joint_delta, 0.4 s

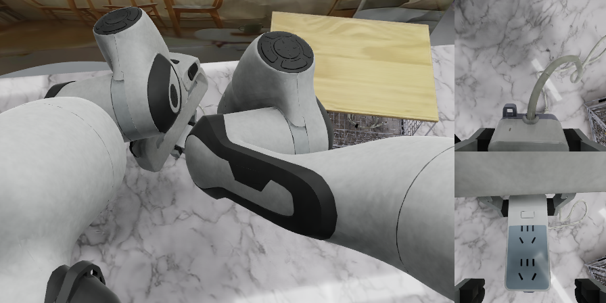R joints 26 -5 0 -140 17 144 -2, 449 8 273, 9 23 -97, 86 -51 -4, 74. L joints -9 5 -3 -130 -18 129 -15, 490 86 234, -13 -22 -97, 87 -50 0, 48. Camera 87 40 960, 45 -4 -89, -9 -100 0

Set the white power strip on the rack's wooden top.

R508538509501509532505502 L500500500500500500500458
